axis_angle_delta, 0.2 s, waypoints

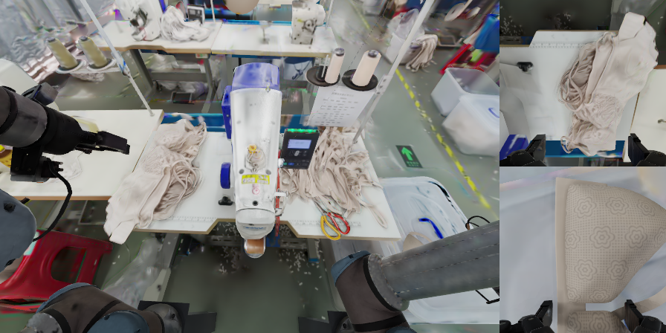R 249 -714 -101, 0 -1 -100, 98 -19 0, 79. L 371 362 408, 47 1 -88, 1 100 1, 88. Camera 77 -1 754, 59 5 -81, 4 -100 -3

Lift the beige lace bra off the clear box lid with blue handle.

right position: 0.0 0.1 0.2; rotation: 0.95 0.27 0.14 0.4; gripper: 7.8
